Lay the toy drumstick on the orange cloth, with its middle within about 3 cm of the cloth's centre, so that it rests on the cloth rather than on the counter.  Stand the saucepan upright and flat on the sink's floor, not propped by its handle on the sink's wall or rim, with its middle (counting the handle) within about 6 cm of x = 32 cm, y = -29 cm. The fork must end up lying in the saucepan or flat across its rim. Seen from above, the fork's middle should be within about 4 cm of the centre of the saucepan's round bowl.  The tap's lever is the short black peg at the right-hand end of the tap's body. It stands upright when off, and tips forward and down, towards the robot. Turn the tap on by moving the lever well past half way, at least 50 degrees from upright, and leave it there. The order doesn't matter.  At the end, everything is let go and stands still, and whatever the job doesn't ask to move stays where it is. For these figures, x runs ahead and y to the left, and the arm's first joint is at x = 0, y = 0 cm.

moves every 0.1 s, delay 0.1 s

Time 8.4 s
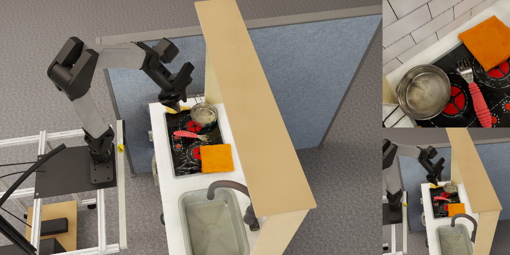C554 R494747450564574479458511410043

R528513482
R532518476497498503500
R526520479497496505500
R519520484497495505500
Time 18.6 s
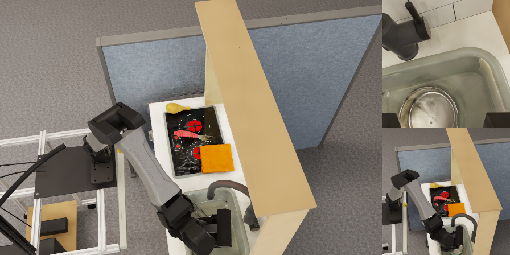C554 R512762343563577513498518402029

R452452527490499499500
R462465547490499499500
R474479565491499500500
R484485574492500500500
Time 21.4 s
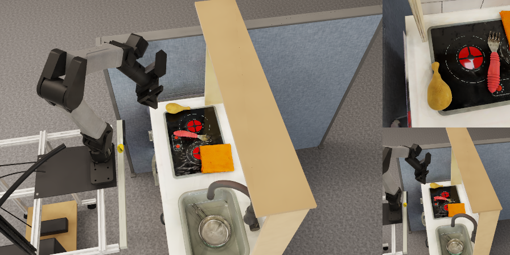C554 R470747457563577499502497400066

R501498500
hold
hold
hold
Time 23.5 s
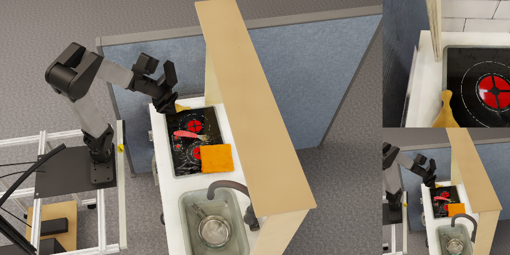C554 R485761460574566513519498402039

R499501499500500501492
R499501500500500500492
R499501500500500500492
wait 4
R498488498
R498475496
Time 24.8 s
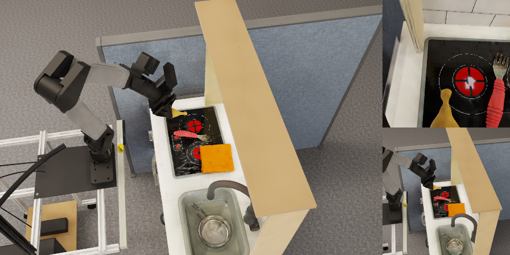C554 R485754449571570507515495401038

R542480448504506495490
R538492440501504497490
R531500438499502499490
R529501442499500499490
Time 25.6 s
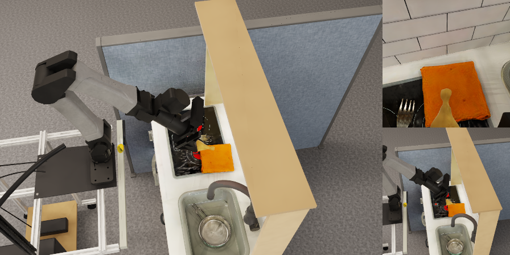C554 R505755412571570495494499400038

R517486494500497495490
R516483498500498494490
R516482500500498494490
R515482500499499494490
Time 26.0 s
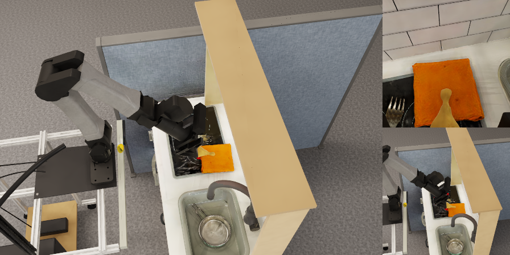C554 R505756411571570498497500400038

R515482499499500494490
R515482498499500494490
R513484499499500495490
R508489499499500497490
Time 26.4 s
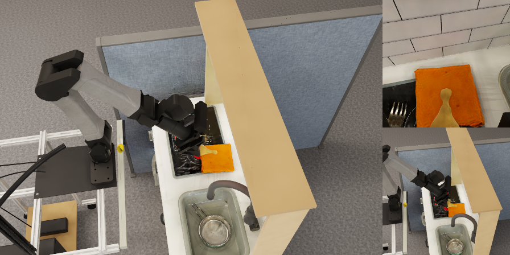C554 R508753411574568498498500400038

R504495499
R501498499
hold
hold
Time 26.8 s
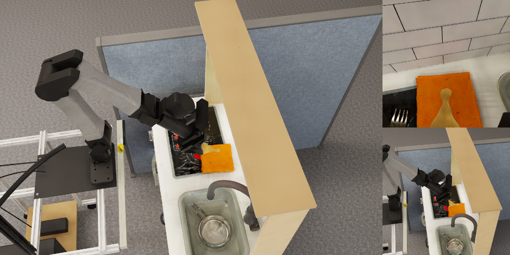C554 R509752411574567498498499400038

R510506498
R519514497
R520520497
R514524498
R509521499
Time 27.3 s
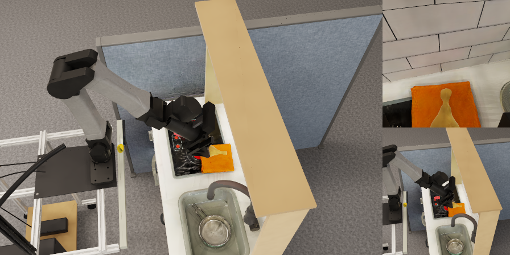C554 R516756410575566497497499400038

R506518499
R502511500
R500507500
R499505501
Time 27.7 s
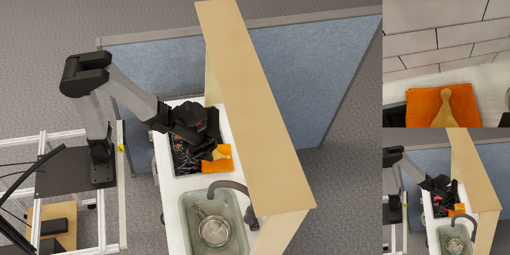C554 R518760409575566497497498400038

R499505501
R499504501
R499504501
R499503501501500501518
R499502500501500500518
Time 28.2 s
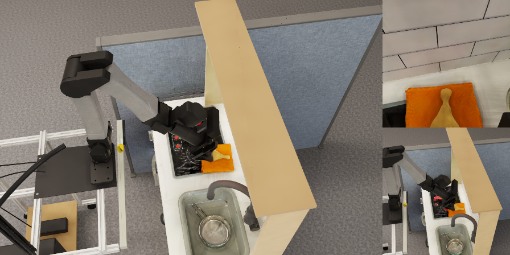C554 R518760410575566497497499400050

R499502500501500500513
R498502500
R497503500
R497502500
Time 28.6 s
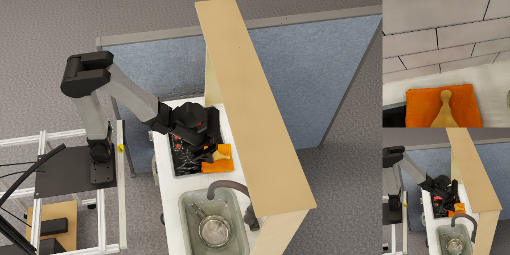C554 R518760410575566498498499400055

R497502500
R497502500
R497502500
R497502500
R497502500
R497502500
R498502500
R498502500
R498502500
R498502500
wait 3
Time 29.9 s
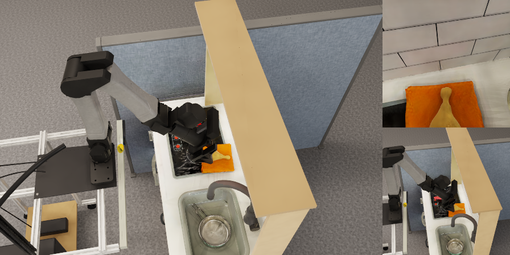C554 R517761410575567498498499400055

hold
R491490501
R481481501
R473469503
R473460505500500497500
R469469519500502501494
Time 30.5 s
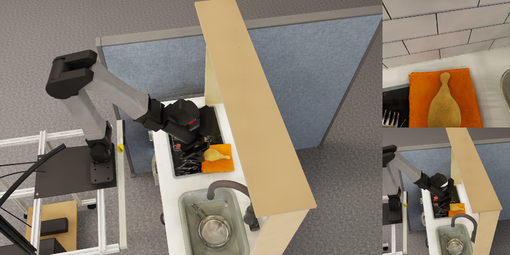C554 R508754409572569498497499400055

R466481533501504506494
R463490547501507511500
R464489550502511512500
R477481547503514507500
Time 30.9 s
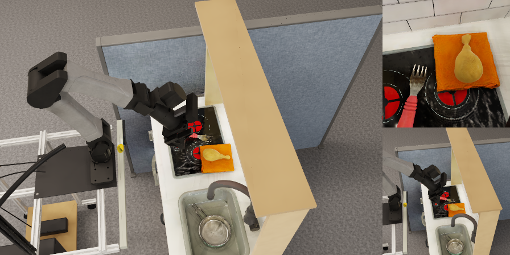C554 R488755423555584497500496400049

R487479542504515502500
R494483531504514500500
R497488523503511500500
R504488514503509498500
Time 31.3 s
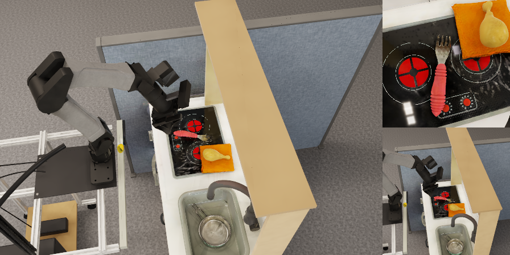C554 R480752433547588492490496401049

R508488511503506496500
R509488508502503496500
R508489507501501496500
R508489506501500496500
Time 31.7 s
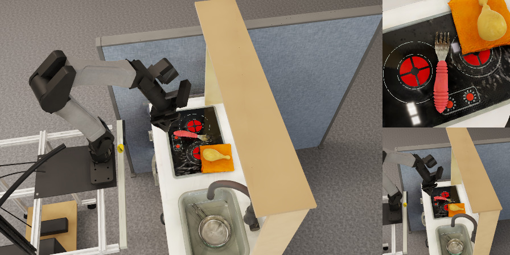C554 R480752434547588491486497401049

R508489506501500497500
R507491505
R504495503
hold
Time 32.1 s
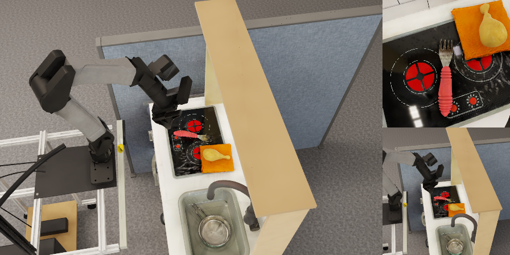C554 R482749436550586492486499401049

hold
hold
R513507497
R525513495500498500500
R535519492500497500500
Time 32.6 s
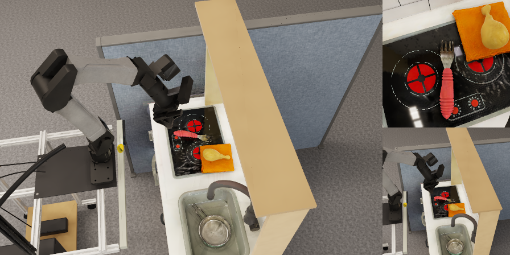C554 R486752436551586491485499401049

R537521490499495501500
R527523492500494502500
R517523495500494502500
R507521497500495502500
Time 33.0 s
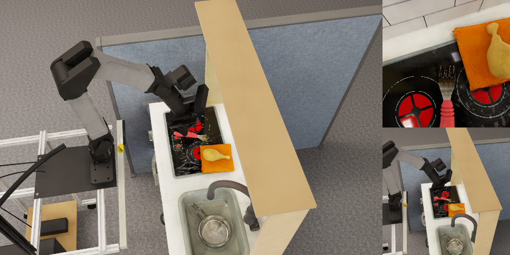C554 R497759434552585492486499401049

R501522497500496503500
R496518496500497503500
R492515494500498504500
R489512493499498504500
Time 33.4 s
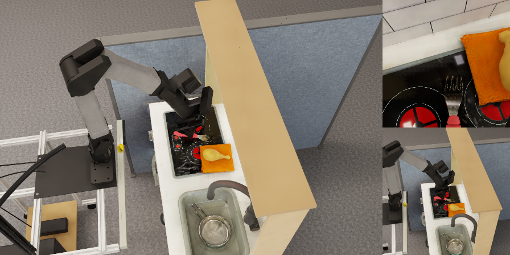C554 R500761435553585494489500401049

R489512493499499504500
R489512493499499504500
R489512493499499504500
R492509495500499503462
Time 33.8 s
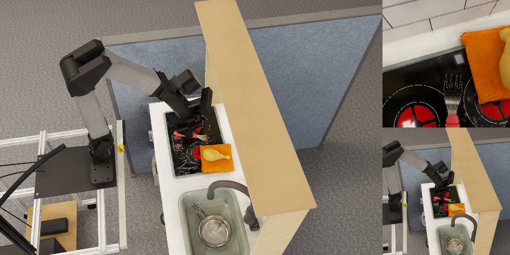C554 R499763434551585493489499401049

R496505498500499502462
R499502499500499501476
R499501500500500500493
R499501500500500500493
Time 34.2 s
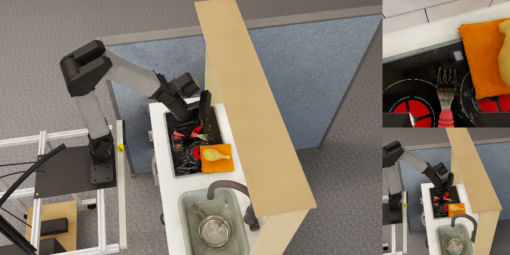C554 R498764433550586494490499401018

R499501500500500500493
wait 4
R494489499
R490478498
R484463491
R488449487503500496490
